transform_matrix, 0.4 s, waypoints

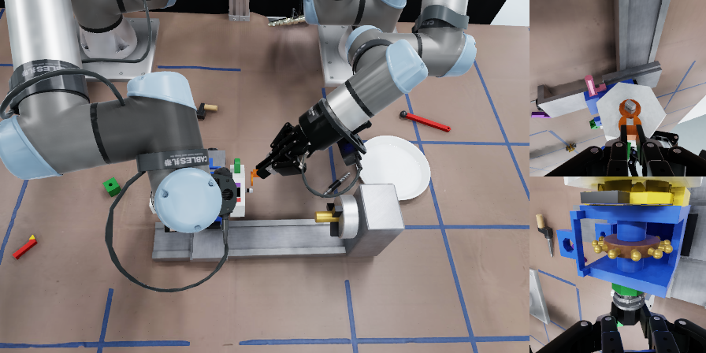R 535 -129 136, -47 -27 -84, 87 2 -49, 27. L 508 55 178, 26 -70 -66, 94 3 33, 12. Camera 869 17 792, -49 6 -87, 2 100 5
right matrix: -0.152 0.870 -0.469 0.535 0.962 0.022 -0.271 -0.129 -0.225 -0.493 -0.840 0.136; gripper: 0.027
left matrix: 0.216 0.942 0.256 0.508 0.710 0.028 -0.703 0.055 -0.670 0.334 -0.663 0.178; gripper: 0.012

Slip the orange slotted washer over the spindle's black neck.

right matrix: -0.152 0.870 -0.469 0.534 0.963 0.024 -0.267 -0.127 -0.222 -0.493 -0.842 0.136; gripper: 0.000
left matrix: 0.222 0.941 0.256 0.510 0.707 0.025 -0.707 0.052 -0.671 0.338 -0.660 0.177; gripper: 0.000
